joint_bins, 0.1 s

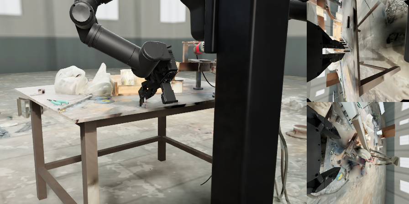R joints 61 -8 -46 -161 -29 42 30, 274 -320 243, 79 24 -56, 30 -95 1, 108. L joints 148 121 56 -125 -141 35 -89, 192 195 55, 79 6 -62, -8 100 0, 19. Camera -980 663 277, 90 -39 -19, -40 -92 0

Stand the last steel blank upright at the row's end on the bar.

128 128 128 128 128 128 128 255 128 127 128 127 128 128 128 44
